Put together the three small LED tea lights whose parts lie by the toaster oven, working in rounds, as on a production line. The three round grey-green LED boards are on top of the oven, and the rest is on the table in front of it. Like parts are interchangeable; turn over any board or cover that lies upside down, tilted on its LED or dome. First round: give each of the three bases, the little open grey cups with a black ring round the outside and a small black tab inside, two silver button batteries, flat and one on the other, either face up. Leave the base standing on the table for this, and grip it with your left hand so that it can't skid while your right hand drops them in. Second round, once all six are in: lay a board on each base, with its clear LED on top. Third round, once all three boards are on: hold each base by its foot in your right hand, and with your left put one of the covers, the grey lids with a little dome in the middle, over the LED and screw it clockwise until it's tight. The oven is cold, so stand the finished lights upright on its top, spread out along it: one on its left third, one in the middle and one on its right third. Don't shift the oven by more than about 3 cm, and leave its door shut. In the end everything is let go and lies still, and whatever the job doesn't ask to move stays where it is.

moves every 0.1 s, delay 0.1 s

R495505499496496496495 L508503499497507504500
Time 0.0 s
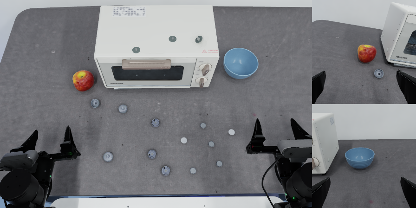C564 R581654317501514599600502499092 L430658313497520598598483506092

R489509499491491492495 L516506498493513508500
R480516498484483487488 L530511496488524514490
R474520497481478483490 L538513495485532518490
R468525495479472482483 L544516494486539518487
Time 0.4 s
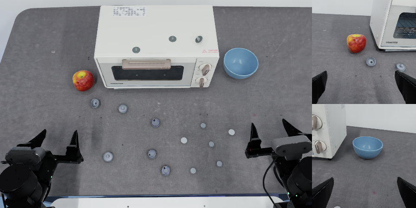C564 R575659316488533594598489517079 L439662312517536592598497483083

R466526494479469482488 L546516493488542517492
R464526494480466485482 L548515492491545514488
R464526494481464488488 L549514491494546511491
R463526493482463493482 L550515491496547506487
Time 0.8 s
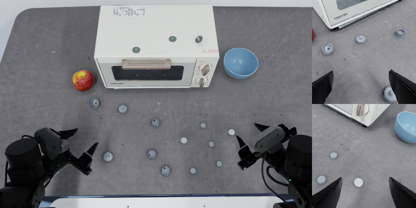C564 R563670313463562569579481559056 L456669310553557563574505433068

R463525492484463496487 L550514491498547502491
R465522493486466500484 L551513491500546496487
R468520493488469503490 L551513490500544492491
R476514494492477504491 L549512490501540487488
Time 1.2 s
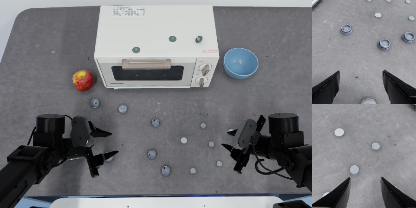C564 R551680311444575534546495588035 L475676308578558521525500403052

R483508495495484504495 L547511490501536484491
R490502497498492503500 L535507492501526486492
R494500498499496502500 L524503493501518489500
R497499498 L512500495500509493500
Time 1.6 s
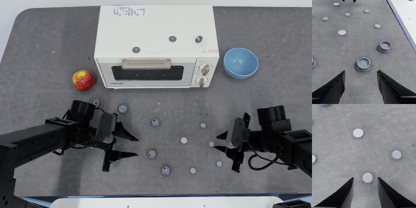C564 R547683310439576523535499594031 L489680307588546491490501401041

R497499498 L505500494498504496500
R497499498 L502499495498502498500
R498499498 L501499496498501498500
R498499499 L501499496497501498500
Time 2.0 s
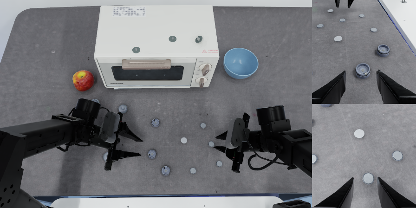C564 R547683310438575523534499594031 L490681306589545489487502401040

L501500496497501498500
L500500497
hold
hold
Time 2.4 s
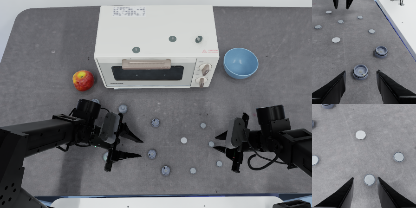C564 R547682310437575522533500594031 L491680305589543487486500401040

hold
hold
R502509501 L503509500
R505518503 L506518500
R502521504 L508520499
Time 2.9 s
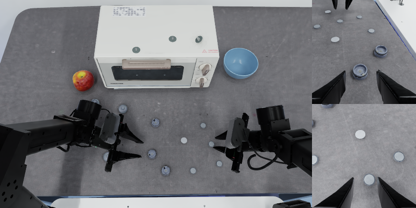C564 R547686310437575521534501594031 L491684305590542487486499401040

R497517505 L510516500
R493513506 L511513501
R492512505 L512513501
R496507504 L511513501
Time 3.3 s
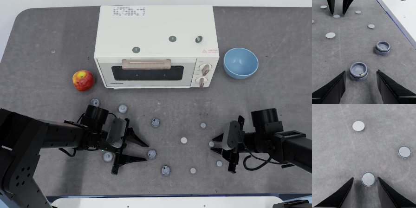C564 R545691311436574521532501595031 L496689304590541486485499401040

R500503503 L510512501
R502503500 L506507502
R502503500 L502503502
R502503500 L500502502501499502481
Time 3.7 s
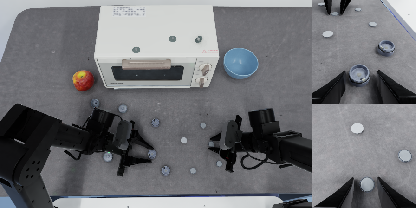C564 R545691312436574522532500595031 L498691304590541486485500401040

R502503499 L500503501501499502481
R502503499 L500503501500499502490
R502503499 L500502501500499501495
R502502499 L499502501501499501495
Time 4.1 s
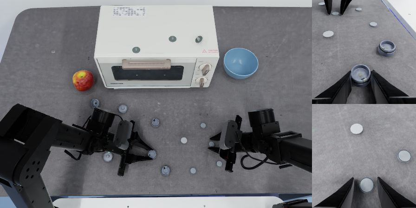C564 R544691312436574522533500594031 L498691304590542487485499401026

R502502499 L499502501501499501495
R502502499 L499502501500499501505
R502502499 L499502501
R502502499 L499503501
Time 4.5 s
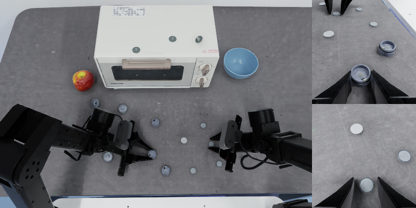C564 R544691312436574522533500594031 L498691304590542487486500401026

R501502499 L499504501
R501502500 L499504501
R501502500 L499504501
L499503501
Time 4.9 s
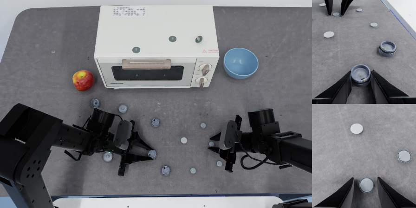C564 R544691312436574522533499594031 L499691304590541487486500401026

L499504500
L499504500
L499503501
L499503501
L499503500
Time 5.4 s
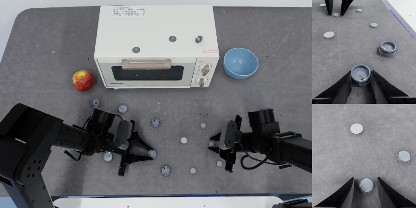C564 R544691312436574522533499594031 L499691304590541487486500401026

L499503500
R501500500 L499503501
R501499500 L499503501
R501500500499501500483 L499503501
R501500500499501500483 L499503500
R501500501500501500491 L499503500
L499503501
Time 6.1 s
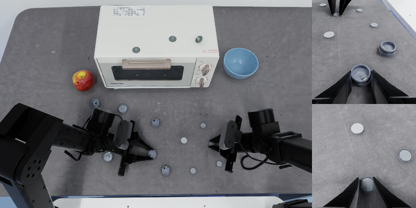C564 R545691312437574522533500594018 L499691304590541487486500401026

L499503501
L499503500
R501500501500500500506 L499503500
L499503501
R501492500 L499503500
R500485500 L499503500
R498486500 L499503501
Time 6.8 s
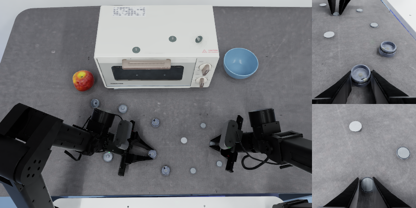C564 R546691312439576522535500594018 L499691304590541487486500401026

R493489501501498504500 L499503501
R492492501502498505500 L499503500
R492492501502497505500 L499503500
R491491501502497505500 L499503500
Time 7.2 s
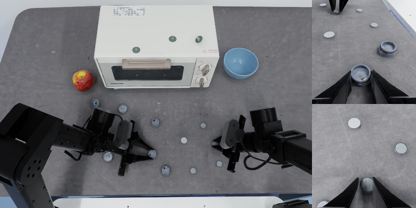C564 R547690311441578523536500593018 L499691304590541487486500401026

R491491502502497505500 L499503500
R492492501501497505500 L499503501
R495495501501498503500 L499503500
R497498500 L499503500
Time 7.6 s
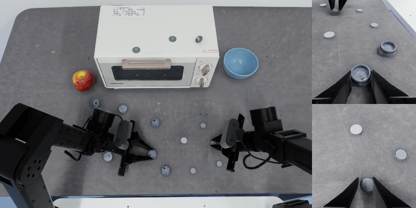C564 R546689312438575522534501594018 L499691304590541487486500401026

L498503500
L499503500
L499503500
L499503501
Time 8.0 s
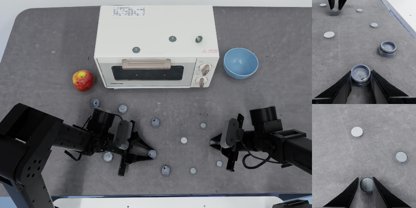C564 R545688312437575522534500594018 L499691304590541487486500401026

R492495498 L499503500
R483491496 L499503500
R475492495 L499503501
R470494496 L499503500
R457494495500503499500 L499503500
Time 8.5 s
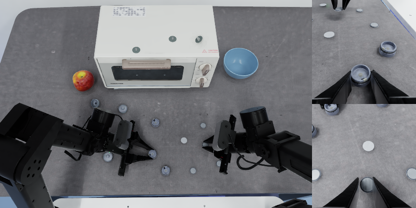C564 R535685308436574520530500595018 L499691304590541487486500401026

R446492493500504499500 L499503501
R442491494500505499500 L499503501
R443491494500506499500 L499503500
R453494497500505500500 L499503500
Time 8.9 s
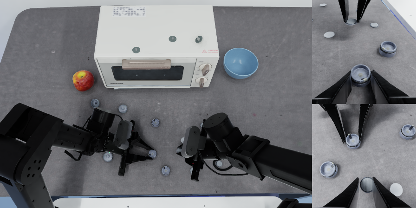C564 R512682303437575519529500596018 L499691304590541487486500401026

R462497499500505500500 L499503500
R474504503501505499500 L498503500
R480509505501504500500 L498503500
R491507507502503500500 L499503500
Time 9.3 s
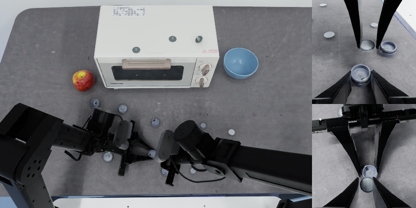C564 R501684301438576520531501595018 L499691304590541487486500401026

R497502506502503500500 L499503501
R499499506502502500500 L499503501
R500499505 L498503500
R500499504 L499503500
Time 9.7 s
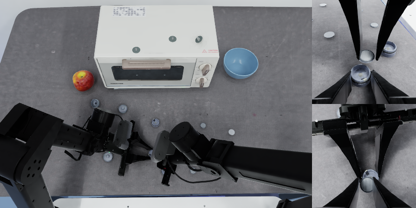C564 R500684302438575521532501595018 L499691304590541487486500401026

R500500504 L499503501
R500500504 L499503501
R500499503 L499503500
L499503500
L498503500
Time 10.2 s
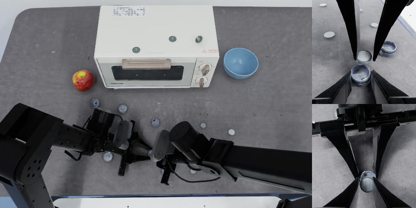C564 R500684302438575522533499594018 L499691304590541487486500401026

L498503500
R497503502 L499503500
R493506504 L499503500
R493508503 L499503501
R495508501 L498503500
R497505500 L498503500
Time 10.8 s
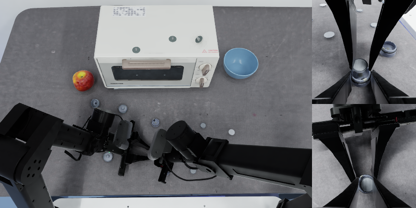C564 R498687304438576522533499594018 L499691304590541487486500401026

R499502499 L499503501
L499503501
L498503500
L498503500
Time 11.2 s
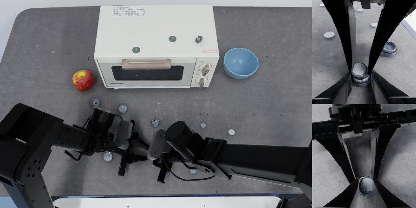C564 R497687304438575522533499594018 L499691304590541487486500401026

L499503500
L499503501
L499503501
L498503500
L499503500
R500500500500500500514 L499503500
R500500500500500500507 L499503500
L498503500
R499500498 L498503500
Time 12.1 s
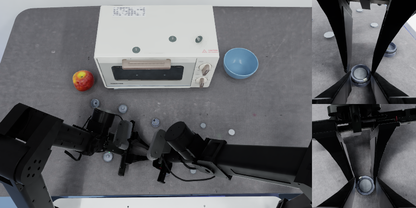C564 R497687304438575523534499594025 L499691304590541487486500401026

L499503500
L499503500
L498503501
R507495500 L498503500
R514489500 L499503500
R524492505 L499503501
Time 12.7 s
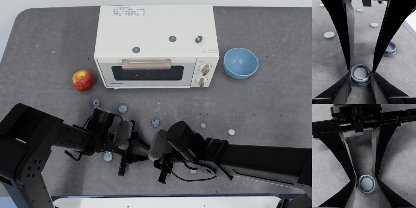C564 R499685304437575522533500594025 L499691304590541487486500401026

R530498509 L498503500
R539504512 L498503500
R544505515 L499503500
R545506515501499500505 L499503500
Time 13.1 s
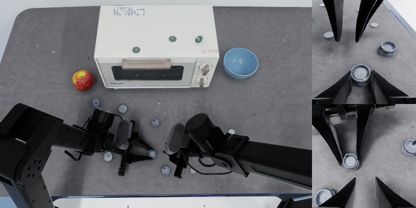C564 R513685308438575522535501594025 L499691304590541487486500401026

R543506513501499500505 L498503501
R531504509 L498503500
R521503506 L499503500
R510501502 L499503500
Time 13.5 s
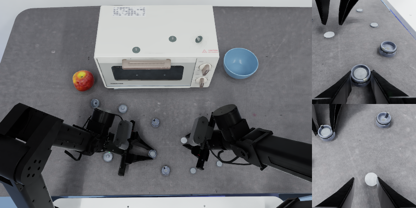C564 R526687313437575523535501594029 L499691304590541487486500401026

R504501500 L498503500
L498503500
L499503500
L499503500
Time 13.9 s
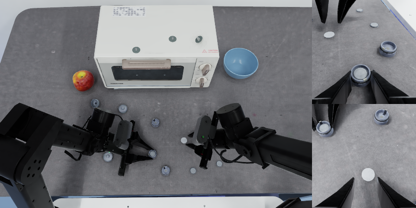C564 R526687313437575522534501594029 L499691304590541487486500401026

L498503501
L498503500
L499503500
R497506502 L499503500
R493512505 L499503501
